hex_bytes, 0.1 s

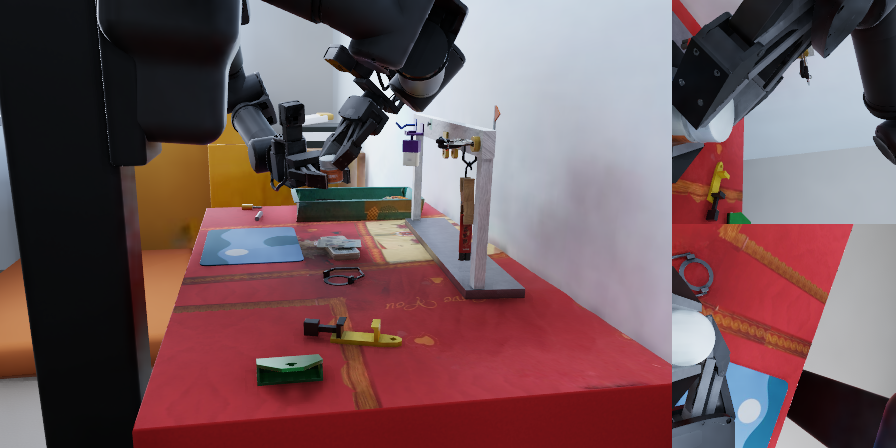R -4 133 1029, -55 79 -25, -49 -7 87, 40. L -3 167 1024, 53 7 -85, -85 13 -52, 41. Camera 334, 0 24 97, 100 0 0

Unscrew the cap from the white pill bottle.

7FF8077FA89E80075AFFF800800800800800800FFF
